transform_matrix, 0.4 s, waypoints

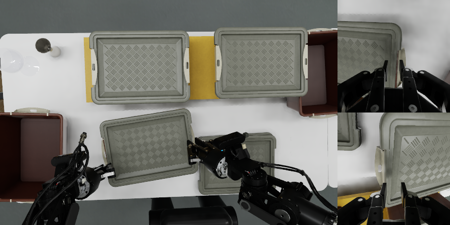R 380 35 167, 27 39 -88, -18 92 35, 27. L 310 311 162, 4 -29 -96, -17 94 -29, 24. Camera 523 181 1033, -5 -8 -100, -2 -100 8
right matrix: -0.946 -0.184 0.267 0.380 -0.069 0.919 0.389 0.035 -0.317 0.349 -0.882 0.167; gripper: 0.027
left matrix: -0.984 -0.172 0.035 0.310 -0.175 0.942 -0.287 0.311 0.016 -0.289 -0.957 0.162; gripper: 0.024

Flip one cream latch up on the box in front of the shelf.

right matrix: -0.941 -0.188 0.281 0.375 0.030 0.782 0.623 0.019 -0.336 0.595 -0.730 0.158; gripper: 0.036
left matrix: -0.961 -0.192 0.198 0.328 -0.244 0.925 -0.291 0.262 -0.127 -0.328 -0.936 0.194; gripper: 0.007
